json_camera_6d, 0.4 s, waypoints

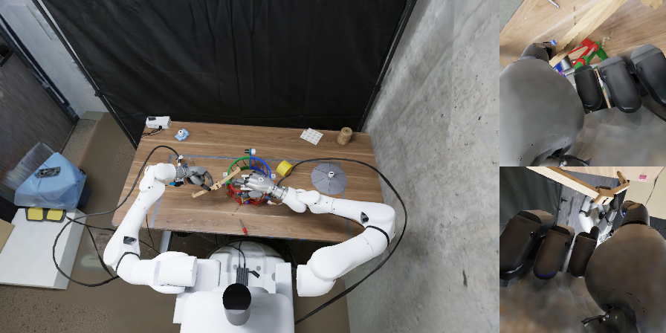R -57 100 1218, -66 14 74, 45 86 25, 43, tips -76 -137 231, -72 -189 231, -31 -138 134, -12 -143 127, 7 -146 125. L -185 105 1285, 48 82 31, 13 -41 90, 9, tips -47 161 216, -48 179 217, -18 147 127, 0 153 117, 17 159 112. Camera 1378, 1 -51 -86
{"right": {"position": [-0.057, 0.100, 1.218], "rotation": [0.596, -0.500, 0.629, 0.454, 0.855, 0.250], "gripper": 0.043, "thumb": [-0.076, -0.137, 0.231], "index": [-0.072, -0.189, 0.231], "middle": [-0.031, -0.138, 0.134], "ring": [-0.012, -0.143, 0.127], "little": [0.007, -0.146, 0.125]}, "left": {"position": [-0.185, 0.105, 1.285], "rotation": [-0.868, 0.392, 0.306, 0.131, -0.413, 0.901], "gripper": 0.009, "thumb": [-0.047, 0.161, 0.216], "index": [-0.048, 0.179, 0.217], "middle": [-0.018, 0.147, 0.127], "ring": [0.000, 0.153, 0.117], "little": [0.017, 0.159, 0.112]}}

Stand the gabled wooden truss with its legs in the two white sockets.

{"right": {"position": [-0.057, 0.100, 1.218], "rotation": [0.595, -0.500, 0.629, 0.455, 0.855, 0.249], "gripper": 0.046, "thumb": [-0.076, -0.137, 0.231], "index": [-0.072, -0.189, 0.231], "middle": [-0.031, -0.138, 0.134], "ring": [-0.012, -0.143, 0.127], "little": [0.007, -0.146, 0.125]}, "left": {"position": [-0.152, 0.113, 1.276], "rotation": [-0.859, 0.367, 0.357, 0.200, -0.401, 0.894], "gripper": 0.000, "thumb": [-0.047, 0.161, 0.216], "index": [-0.048, 0.179, 0.217], "middle": [-0.018, 0.147, 0.127], "ring": [0.000, 0.153, 0.117], "little": [0.017, 0.159, 0.112]}}
